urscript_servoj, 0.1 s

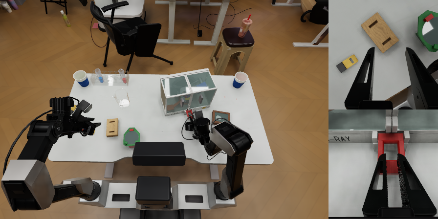R joints 27 114 -17 -69 -12 6, 366 -184 39, 88 21 -42, 23 -97 -1, 13. L joints 1 79 -70 48 -20 27, 255 275 199, 54 -35 -77, -53 -85 1, 36. Camera -93 -26 896, 51 -1 -86, 0 -100 1
servoj([0.4780, 1.9877, -0.2958, -1.1984, -0.2163, 0.1133]) # right
rq_move(219) # right
servoj([0.0189, 1.3796, -1.2189, 0.8391, -0.3429, 0.4655]) # left
rq_move(157) # left

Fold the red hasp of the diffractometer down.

servoj([0.4750, 1.8691, -0.3919, -0.9799, -0.2135, 0.1119]) # right
rq_move(222) # right
rq_move(158) # left
